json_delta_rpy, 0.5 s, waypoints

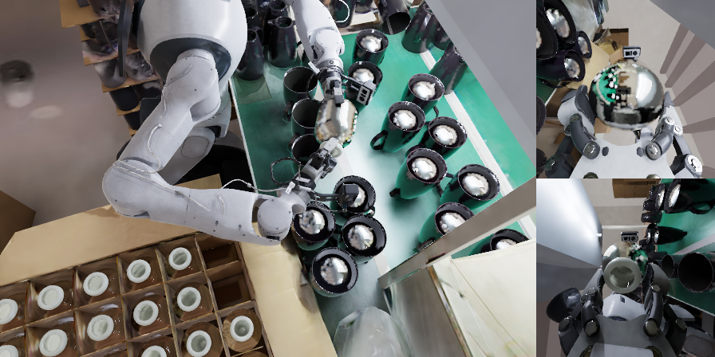R 328 -380 405, 67 74 0, 0 0 -100, 68. L 358 -281 401, -4 -100 0, 0 0 100, 106. Camera 129 -823 1147, 4 45 -89, 100 -8 0

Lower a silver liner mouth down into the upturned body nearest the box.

{"right": {"position": {"x": -26.3, "y": -51.0, "z": -3.1}, "rotation": {"roll": -2.0, "pitch": 2.1, "yaw": -1.5}}, "left": {"position": {"x": -0.6, "y": 25.2, "z": -4.3}, "rotation": {"roll": 11.9, "pitch": -9.3, "yaw": -6.2}, "grip": 0.54}}
